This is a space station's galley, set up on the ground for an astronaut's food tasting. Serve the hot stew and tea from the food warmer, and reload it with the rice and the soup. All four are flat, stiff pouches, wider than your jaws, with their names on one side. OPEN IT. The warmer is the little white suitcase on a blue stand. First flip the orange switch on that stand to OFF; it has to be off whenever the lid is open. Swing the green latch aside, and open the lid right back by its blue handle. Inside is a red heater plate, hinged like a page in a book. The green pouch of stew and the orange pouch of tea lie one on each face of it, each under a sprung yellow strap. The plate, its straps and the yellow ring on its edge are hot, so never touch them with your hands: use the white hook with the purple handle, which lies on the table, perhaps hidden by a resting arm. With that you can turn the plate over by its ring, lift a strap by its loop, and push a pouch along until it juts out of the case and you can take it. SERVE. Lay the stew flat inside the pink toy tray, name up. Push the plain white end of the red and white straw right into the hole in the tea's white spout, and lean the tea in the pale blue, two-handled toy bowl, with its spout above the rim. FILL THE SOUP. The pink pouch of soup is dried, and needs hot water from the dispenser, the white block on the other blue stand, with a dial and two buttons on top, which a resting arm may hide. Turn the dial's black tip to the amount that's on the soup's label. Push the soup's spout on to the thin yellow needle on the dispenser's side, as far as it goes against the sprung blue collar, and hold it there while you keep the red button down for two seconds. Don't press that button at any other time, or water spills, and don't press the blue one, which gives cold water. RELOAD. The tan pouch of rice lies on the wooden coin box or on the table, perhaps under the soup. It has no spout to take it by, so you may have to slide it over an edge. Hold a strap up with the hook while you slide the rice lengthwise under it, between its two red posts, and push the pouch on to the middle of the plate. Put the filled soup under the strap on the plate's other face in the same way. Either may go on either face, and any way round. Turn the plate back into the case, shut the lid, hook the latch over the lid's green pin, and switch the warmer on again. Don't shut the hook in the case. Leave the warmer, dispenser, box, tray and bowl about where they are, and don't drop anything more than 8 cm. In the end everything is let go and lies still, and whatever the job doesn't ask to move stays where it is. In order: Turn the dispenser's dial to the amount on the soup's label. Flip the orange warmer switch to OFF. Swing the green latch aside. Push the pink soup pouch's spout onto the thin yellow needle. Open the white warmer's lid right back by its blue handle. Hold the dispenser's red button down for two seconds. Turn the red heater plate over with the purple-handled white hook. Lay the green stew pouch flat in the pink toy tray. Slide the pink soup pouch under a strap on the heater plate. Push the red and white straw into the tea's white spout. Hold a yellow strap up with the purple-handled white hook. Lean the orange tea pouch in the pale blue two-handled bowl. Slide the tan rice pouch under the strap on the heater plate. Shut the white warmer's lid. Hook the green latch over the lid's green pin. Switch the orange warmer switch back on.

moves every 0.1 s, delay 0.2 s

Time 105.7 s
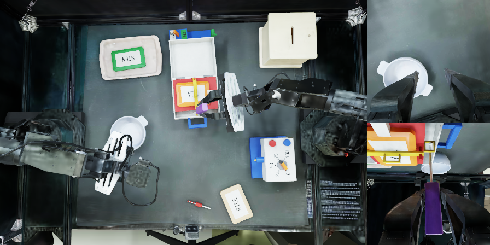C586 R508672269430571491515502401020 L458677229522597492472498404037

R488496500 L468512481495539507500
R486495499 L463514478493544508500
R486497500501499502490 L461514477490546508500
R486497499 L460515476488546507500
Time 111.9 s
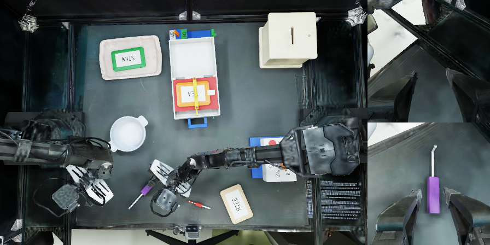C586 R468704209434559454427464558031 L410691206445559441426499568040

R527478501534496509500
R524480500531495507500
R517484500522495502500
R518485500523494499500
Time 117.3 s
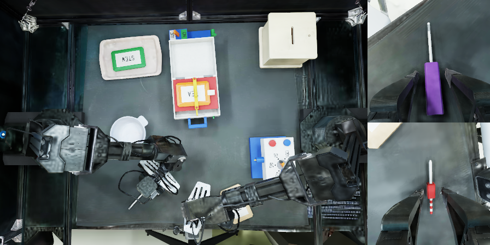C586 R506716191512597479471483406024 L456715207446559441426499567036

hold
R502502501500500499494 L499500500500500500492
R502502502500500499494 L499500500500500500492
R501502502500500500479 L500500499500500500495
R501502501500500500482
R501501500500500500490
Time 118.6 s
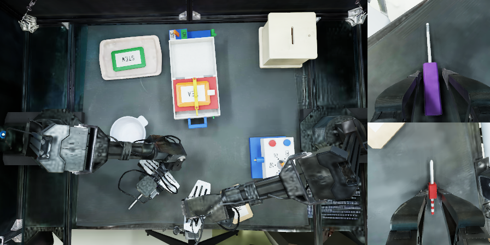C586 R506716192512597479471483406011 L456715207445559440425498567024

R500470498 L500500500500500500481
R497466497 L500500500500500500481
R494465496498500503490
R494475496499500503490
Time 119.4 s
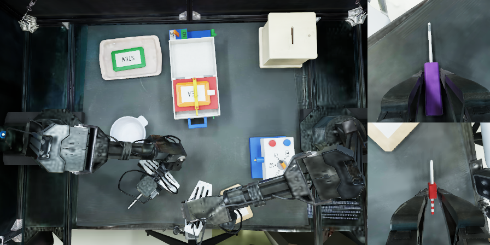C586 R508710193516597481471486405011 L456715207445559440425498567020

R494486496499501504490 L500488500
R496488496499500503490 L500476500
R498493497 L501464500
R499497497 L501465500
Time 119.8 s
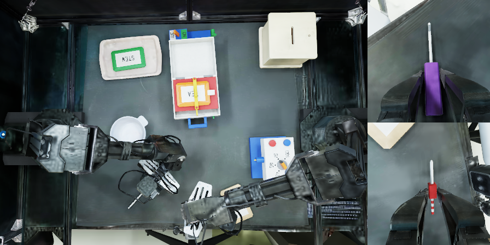C586 R507708193513597480471485406011 L456714207445559440425497566020

R500499498 L500470500
L500481500
L501488500
L501492500
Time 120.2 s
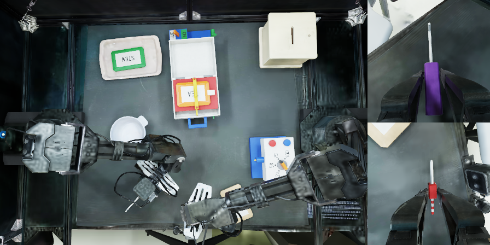C586 R506706192512597480471484406011 L456705207445558440425497566020

L501492500
L501492500
L501492500
L501494500
L501497499
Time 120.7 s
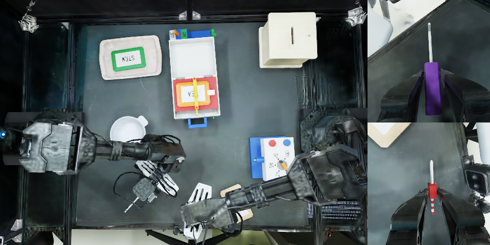C586 R506706192512597480471484406011 L456704207445559440425498566020

hold
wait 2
R503499507500506499490 L502496507503498497490
R506498514501511499490 L504493515507496494490
R514496531502524498490 L508485533515490488490
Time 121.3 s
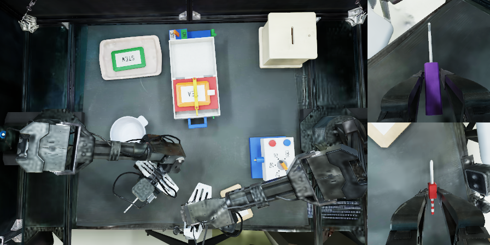C586 R506706192512597480470484406011 L456703207446559441425498566020

R519496546503535497490 L512480549521485483490
R524494560503545496490 L516474564526481478490
R528494567503550495490 L517472572529479476490
R530494570503552495490 L517471574531478475490
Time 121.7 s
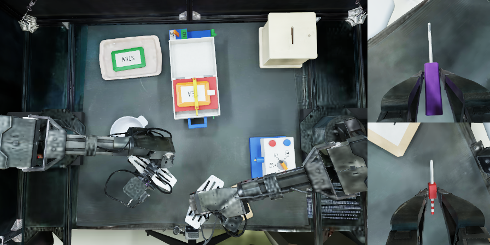C586 R510703202507597479441486420011 L458696217463578449418498557020

R531495569503552495490 L516471575532478475490
R532497568502551495490 L517470575532479475490
R533497568501551495490 L518470576532479475490
R533497568501552495490 L518470577532479475490
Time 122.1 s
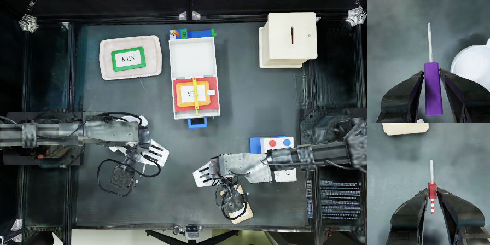C586 R519698227497598481404492474011 L463686240501598478406508533020

R533497568500552495490 L518469577532480475490
R534498567499552495490 L517471574531481476490
R534498568499552496490 L516473571530482478490
R534498568498552496490 L514483558525486483490
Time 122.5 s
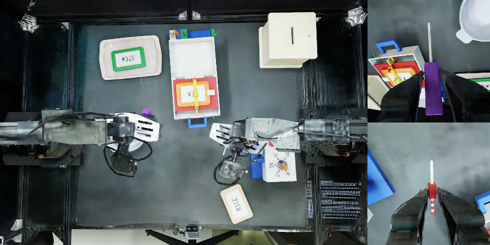C586 R529693251488598486408495539011 L469676264531593520405529513020

R534499567498552497490 L511491546520490487490
R532500561497548497490 L507502529513495493490
R530501555497544497490 L505508516507498498490
R523503541497532497490 L503510509503499501490
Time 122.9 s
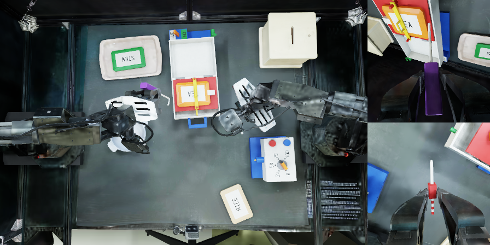C586 R540689276482598494452497588011 L473670282543575551412547506020

R518505528498522497490 L503510506
R510507514499511497490 L502510505
R505507506499504498490 L502510505
R503508503 L503509505
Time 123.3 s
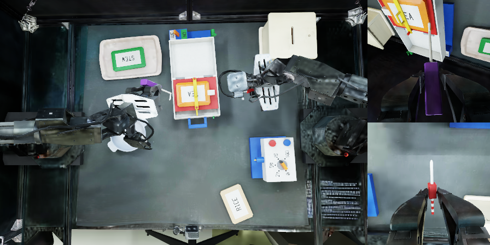C586 R547687289481598499489499599011 L474670284544572554413548507020

R502508502 L503509505
R502509502 L502507504
R502509502 L501503502
R502508501
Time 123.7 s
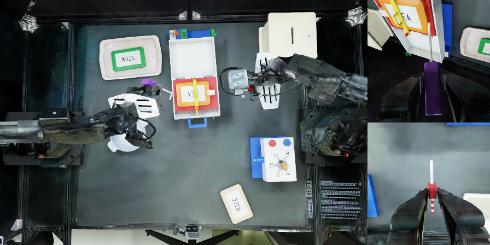C586 R548687290481598499491499600011 L474672285543572554412547507020

R502507500
R502505500
R501503500
hold
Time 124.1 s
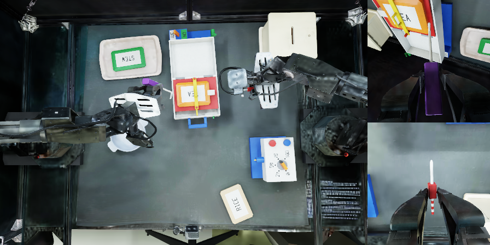C586 R548688290483598499491500600011 L474672285543572555412547507020

hold
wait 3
L503506498
L505513497
L505516496
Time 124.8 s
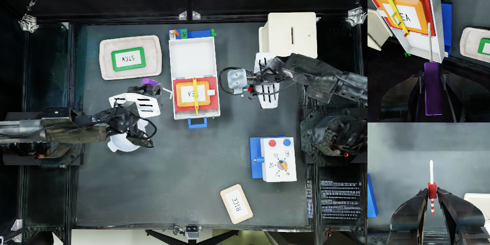C586 R548689290483599499491500600011 L475672286543572555412547507020

L504514496
L503508496
L502504496
L501502496
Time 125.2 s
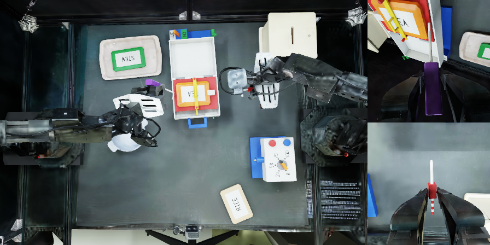C586 R548689290483599499491500600011 L476677286542572555412547506020

L501502496
L507501496501501499490
L512501497
L518499498
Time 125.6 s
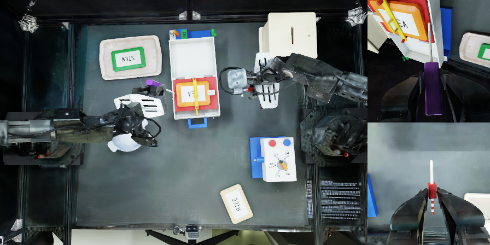C586 R548689290483599499491500600011 L476677286542572555412547506020

L523497497
L524497497
L524497497
L523498498500501498490
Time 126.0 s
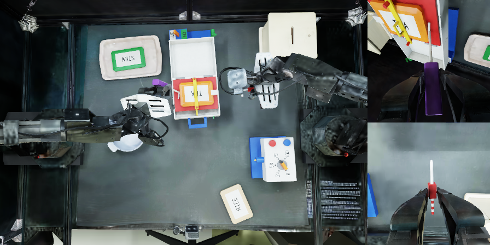C586 R548689290483599499491500600011 L481678286542571556412547506020

L521498498
L515497497
L509497497
L505497497
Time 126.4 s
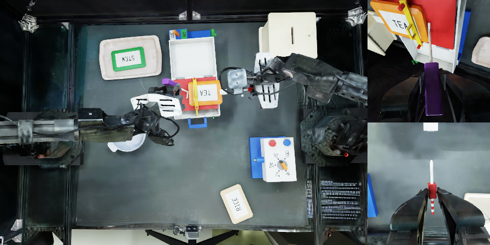C586 R548689290483599498491500600011 L487678287542571556412547506020

L504497497
L504497497
L504497497
L504497497
L503497497
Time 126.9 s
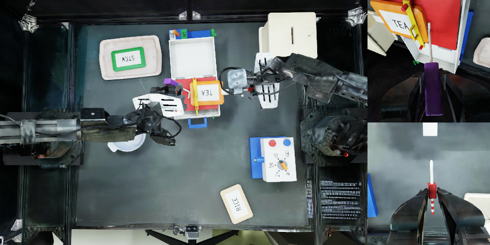C586 R548689290483599498491500600011 L488678287543571556412548506020

L502497498
L501498498
L501498499
L501498499
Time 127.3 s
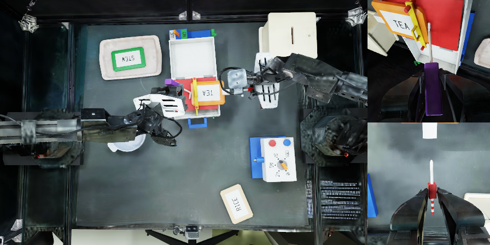C586 R548689290483599498491500600011 L489678286543571556413548506020

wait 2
R496501499501501500491
R492501498501503501491
R488502497501503501491
R486502496501502501491
R486499497
